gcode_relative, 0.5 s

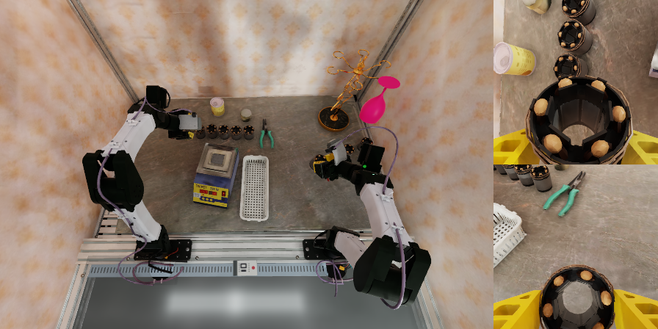R 287 -276 152, 66 47 -59, 54 -84 -7, 49. L 439 225 162, 43 -44 -79, -89 -5 -45, 50. Camera -115 3 852, 49 0 -87, 0 -100 0

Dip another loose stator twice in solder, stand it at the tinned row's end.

T1 G91 G1 X11.0 Y70.9 Z12.6 A1.6 B0.0 C17.6 S5.4
T2 G91 G1 X40.7 Y36.9 Z-22.5 A-17.7 B2.7 C6.9 S8.5
